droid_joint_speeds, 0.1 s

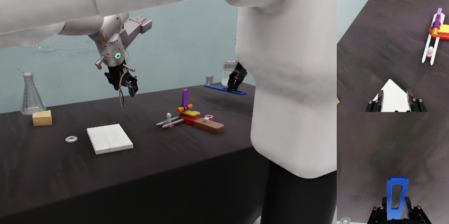R joints 102 45 -127 -78 -68 -46 7, 544 -281 69, 33 10 -94, -31 95 -1, 34. L joints -55 72 69 -121 -54 48 -4, 457 186 141, 55 -35 -76, -76 -59 -28, 45. Camera -321 454 366, 83 -44 -34, -46 -89 0

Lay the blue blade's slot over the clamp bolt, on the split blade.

[0.19, -0.14, 0.00, -0.22, -0.95, -0.03, -0.98, 1.00, -0.55, -0.14, 0.39, 0.01, 1.26, -0.05, -1.14, 0.35]
